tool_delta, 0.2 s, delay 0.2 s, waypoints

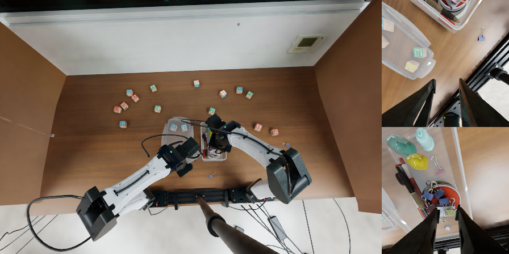R 139 843 220, -2 100 2, 95 2 -32, 28. L -32 791 122, 11 99 8, 59 0 -81, 38. Camera 918, 0 93 36, 100 0 0

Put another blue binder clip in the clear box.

R506497449505504501499 L500500500501501499501
